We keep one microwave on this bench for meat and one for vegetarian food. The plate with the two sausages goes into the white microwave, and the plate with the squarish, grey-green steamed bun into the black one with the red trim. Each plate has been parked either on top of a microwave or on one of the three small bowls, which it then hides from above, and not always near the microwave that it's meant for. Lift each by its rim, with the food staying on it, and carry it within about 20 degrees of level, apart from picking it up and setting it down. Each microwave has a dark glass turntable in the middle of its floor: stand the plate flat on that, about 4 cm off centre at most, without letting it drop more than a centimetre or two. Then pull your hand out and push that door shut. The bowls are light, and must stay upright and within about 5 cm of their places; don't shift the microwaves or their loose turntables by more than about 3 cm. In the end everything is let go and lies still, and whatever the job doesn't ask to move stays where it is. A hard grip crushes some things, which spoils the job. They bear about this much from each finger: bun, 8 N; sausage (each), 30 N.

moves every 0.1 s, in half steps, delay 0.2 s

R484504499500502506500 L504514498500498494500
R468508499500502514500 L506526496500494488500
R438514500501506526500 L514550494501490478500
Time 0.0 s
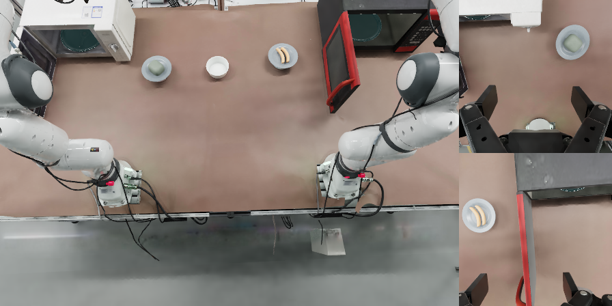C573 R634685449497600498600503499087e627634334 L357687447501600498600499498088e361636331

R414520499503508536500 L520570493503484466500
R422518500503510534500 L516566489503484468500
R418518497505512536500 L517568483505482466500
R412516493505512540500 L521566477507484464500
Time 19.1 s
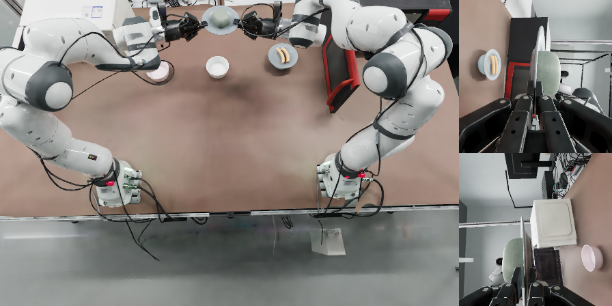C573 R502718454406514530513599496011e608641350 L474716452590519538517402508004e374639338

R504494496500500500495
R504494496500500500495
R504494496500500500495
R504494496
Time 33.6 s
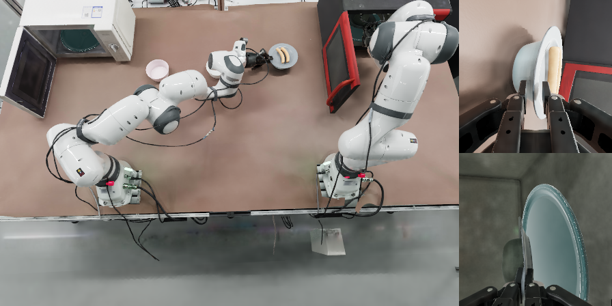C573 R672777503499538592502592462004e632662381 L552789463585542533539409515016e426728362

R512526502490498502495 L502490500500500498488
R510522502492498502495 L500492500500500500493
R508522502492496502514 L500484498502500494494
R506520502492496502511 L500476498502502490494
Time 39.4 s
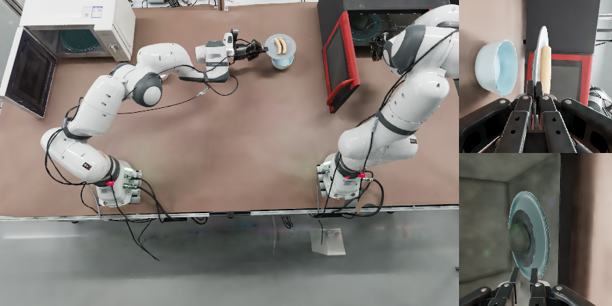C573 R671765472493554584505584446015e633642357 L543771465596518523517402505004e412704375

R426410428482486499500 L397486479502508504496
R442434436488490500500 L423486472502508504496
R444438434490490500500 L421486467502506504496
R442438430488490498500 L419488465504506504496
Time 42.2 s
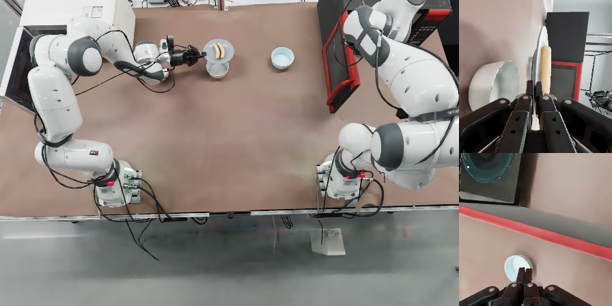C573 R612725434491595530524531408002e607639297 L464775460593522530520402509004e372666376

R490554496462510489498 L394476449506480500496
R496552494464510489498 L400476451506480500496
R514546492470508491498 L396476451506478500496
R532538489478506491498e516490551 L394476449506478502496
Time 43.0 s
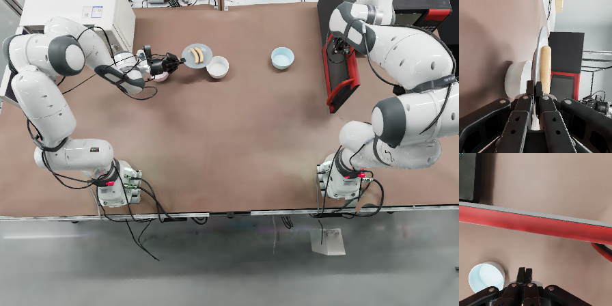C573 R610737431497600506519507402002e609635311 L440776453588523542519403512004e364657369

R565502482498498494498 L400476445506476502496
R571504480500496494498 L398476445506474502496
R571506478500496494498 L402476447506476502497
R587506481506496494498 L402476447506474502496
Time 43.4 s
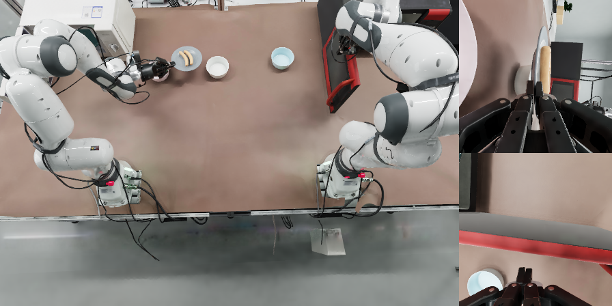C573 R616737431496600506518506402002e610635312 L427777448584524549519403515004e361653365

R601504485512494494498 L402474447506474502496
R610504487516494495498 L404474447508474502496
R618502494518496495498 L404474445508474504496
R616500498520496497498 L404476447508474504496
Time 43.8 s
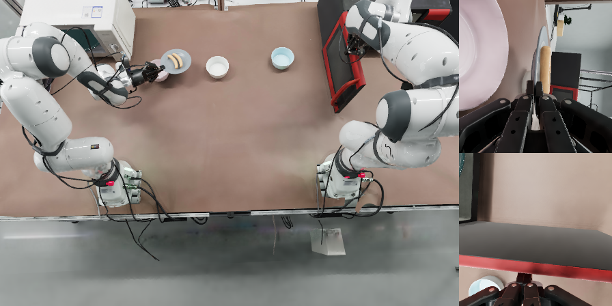C573 R625738432495600508519509402002e611635312 L414778444579525556518403517004e357650361

R610500501520496497498 L404476447506474504496
R578500496516496499498 L427474456508478504496
R570502508516496501498 L427472456508478504496
R569502520518496503498 L425474456508478504496
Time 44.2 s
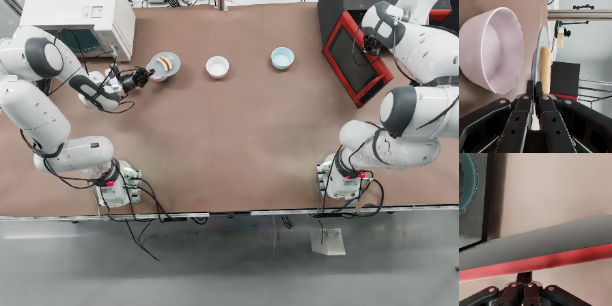C573 R642738434495598517520518404002e614634312 L401779439574525563517403519004e354648358

R577504532520496503498 L416474451506474504496
R563506526514496502498 L431474458508478504496
R567508536514496502498 L429474456508478504496
R567506548516496505498 L425472456508478504496
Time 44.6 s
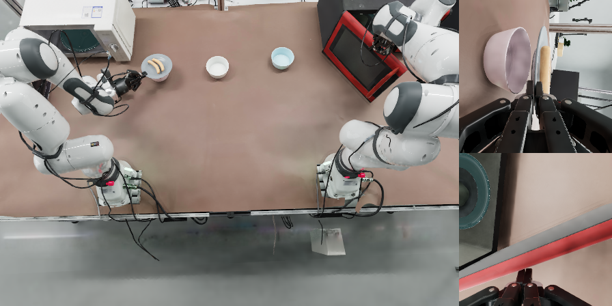C573 R651737437494597526521526406002e616634313 L392779436569526568516404521004e352647355

R572502564518494505498 L415474453506476504497
R558502552514496502498 L433472458508480504496
R558500562514496502498 L431472456508480504497
R554500572516496505498 L431472454508480504496
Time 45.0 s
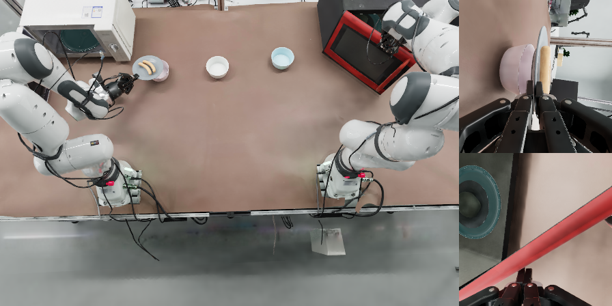C573 R660738442493594532521533408002e620633318 L381780433562527573514404523004e349646353

R557498582520494505498 L421474451506480504496
R546498565516494505498 L439472454506484504497
R546498573516494505498 L435472454506484506497
R541498583518496505498 L429470454508482506496
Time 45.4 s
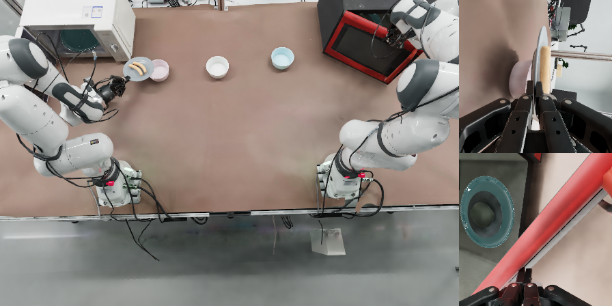C573 R668738450491592539522540411002e625633325 L370780431555527579513404524004e347645351

R539496587518496505498 L425470452508482506497
R533496585518496503498 L417470451508480504496
R527496581516494503498 L413470453506478504496
R522496571514496502498 L419470455506478504497
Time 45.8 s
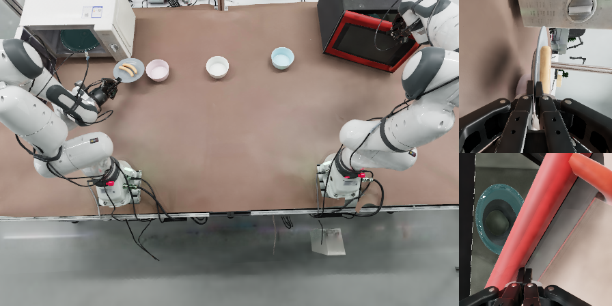C573 R673738460488588545521547414002e630634333 L359780429548528583511404526004e344645349

R516496559512496502498 L419470461506478504496
R512494550510496500498 L419468465506478504496
R509494542510496500498 L423466470506480502497
R507492538510496500498 L419466477506478502496
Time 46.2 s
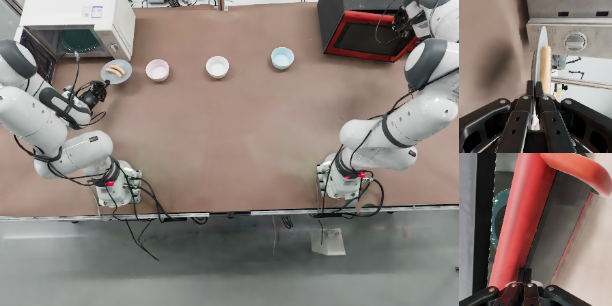C573 R677738468486586549521551417002e634636340 L345781427539529588510404527004e341645347

R505492534510498500498 L416466487506478502497
R505492530508498500498 L420466493506478502496
R503492528508498500498 L420466507506478500496
R503494528506498500498 L419468515504476500497
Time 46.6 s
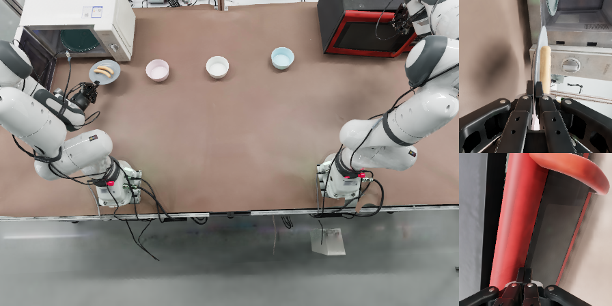C573 R678738472485584552522554418002e635637343 L330780426529528591508404527004e338645345

R503494526506498500498 L423472520504476500496
R501494524506498500498 L433478524504476500497
R501494522506498500498 L447482524502478500497
R501492520506498500498 L457488521502482500497
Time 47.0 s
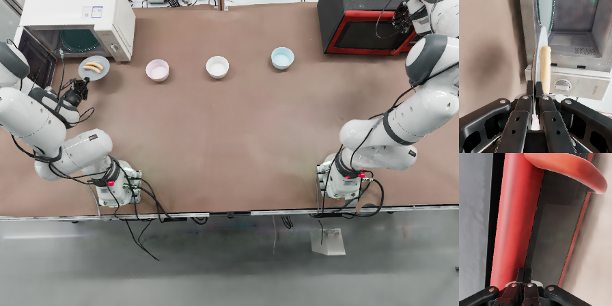C573 R678738474485584552522554419002e636638344 L321777429523527594506404526004e337645344

R501492520506498498498 L467492517500484502497
R499492518506498498498 L476496515500486502496
R499492518506498498498 L484500511500488500497
R499494518506496500498 L490500512500488500497
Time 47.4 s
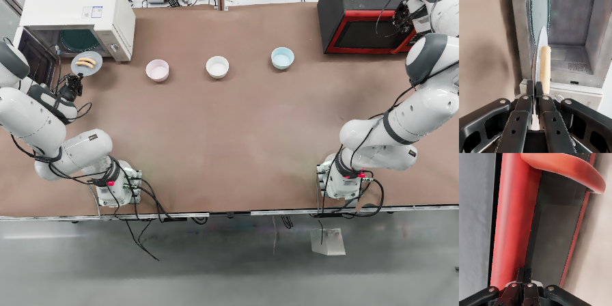C573 R678738475485584552521554419002e636638345 L314774433517526595504403525004e337645344

R499494518506496500498 L492502512500490500497
R499494520506496500498 L492502514500490500497
R499492520506498500498 L492502514500490500497
R499492518506498500498 L494504510500490500497
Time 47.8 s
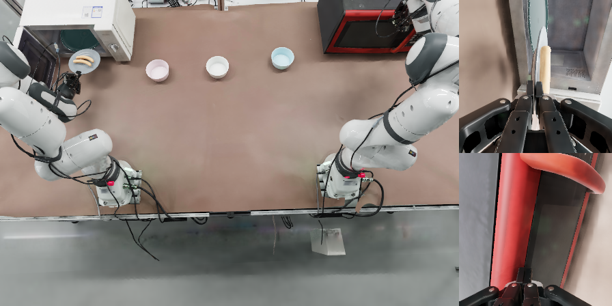C573 R678738476485584553522555419002e637638346 L312774436516525595504403525004e337645345

R497492516506498500498 L498504504498490500497
R497492516506498500498 L500506498498492500497
R497492516506498500498 L500504496498492500496
R497492516506498500498 L500504496500492500497
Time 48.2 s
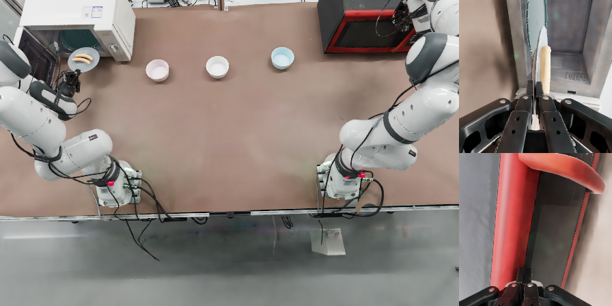C573 R678739477485584553522555419001e637638346 L311774438515525596503403525004e337645346

R497492516 L500502496500492502497
R497492516 L502502494500494502496
R497492516 L504502492
R497492516 L504500490
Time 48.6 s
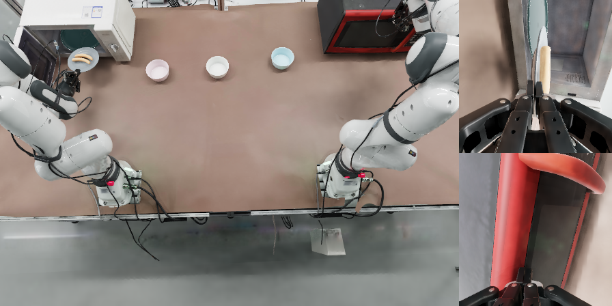C573 R678739477485583553522555420001e637638346 L311774438513525596502403525004e337646346

R497492516 L502498492
R497492516 L502496494
R497492516 L500494498
R497492516 L500492500
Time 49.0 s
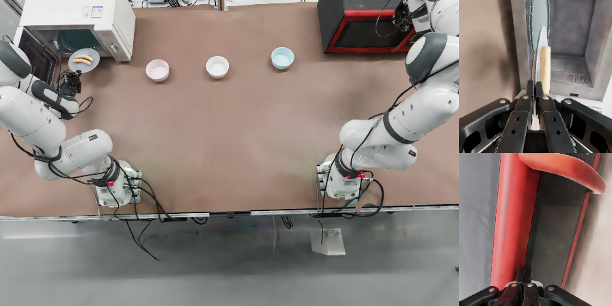C573 R678739477485583553522555420001e637638346 L311775438512526596502403526004e337646346

R497492516 L500492500
R497492516 L500492500
R498486502 L491488518502498500497
R498480490 L485486536502496498497
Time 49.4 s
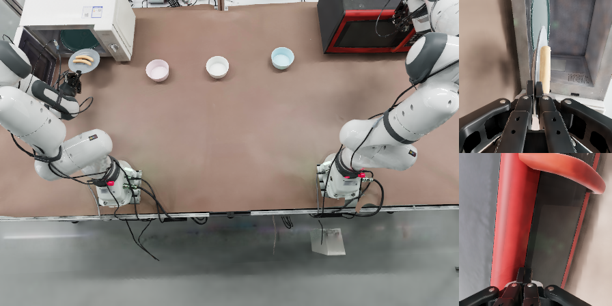C573 R678739477485583553522555420001e637638346 L311775437511526596503403526004e337646346

R499470466 L474482561502492500496
R500458444 L467482583502492500497
R498450422 L463488595500492498497
R493438408502498500537 L465496603498492496497
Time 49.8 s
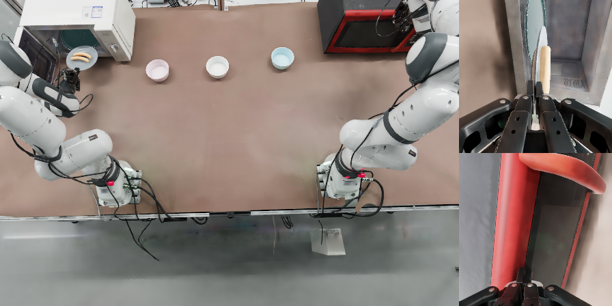C573 R679737476485583554522556420001e636638344 L308772443507524597503403524004e338646347

R487430404502498502537 L463506605498492494496
R485424403500496500535 L463516607496492494497
R485426411500496500540 L464524611496494494497
R487434420498498500540 L466528613494494494497
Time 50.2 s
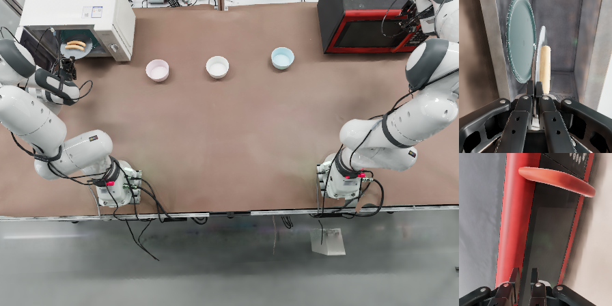C573 R680730470485582556521558421023e633636338 L304767454503522598503402522004e339646349

R490442426496498498535 L468530615494494496497
R492458434494498498534 L476536617492496496497
R494472442494500498522 L482538617490498496497
R494482448492500498511 L486542612490498494497
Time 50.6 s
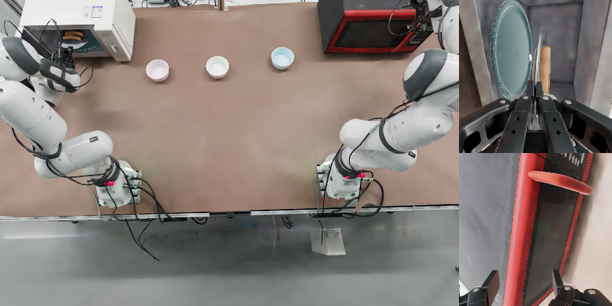C573 R679719463484580557522560423071e629634329 L301767468499522597502403522004e339650355

R494492452492500498500 L487548604486500494497
R493498458492502498500 L487556596482500495496
R495500460492502498500 L488560578480500495497
R495502460492502498500 L488560564480500497497
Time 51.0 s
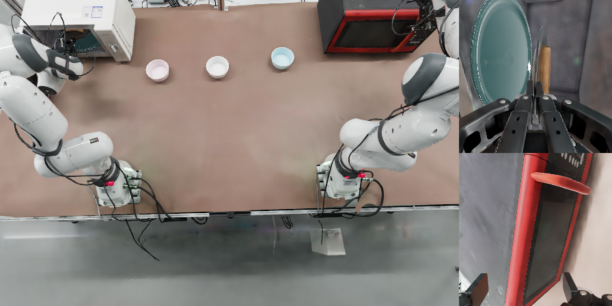C573 R679716461483580558522560423087e627633326 L300769482499526596501404526004e339655362

R495502462492502498500 L490562548478500497497
R495500462492500498500 L491562536478500497497
R495498466 L493558528478502497497
R495496476 L493554522480504497497
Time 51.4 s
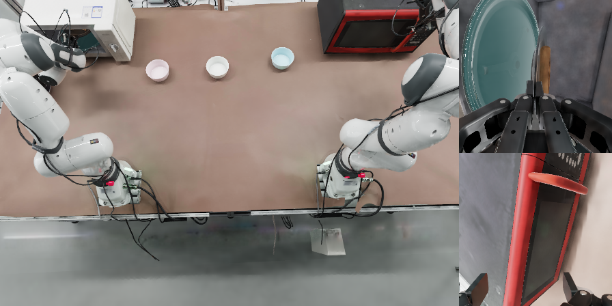C573 R679717460484581556522559422087e627633326 L299774489498534594500406534004e340659367

R496498488 L495544518484504497496
R496502498 L494536514488506498497
R498504504 L496530514492506500497
R500504506 L496528512492506500496
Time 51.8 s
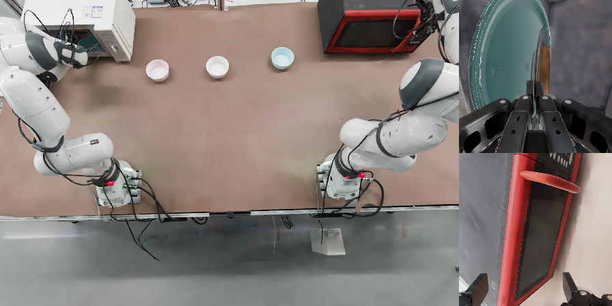C573 R679716455484582555523557421087e625633323 L299777490497541591499409541004e340661369

R504502506 L496528512494506500514
R506502506 L496528512494506500513
R506502506 L496526512494504500512
R504502506 L496522506
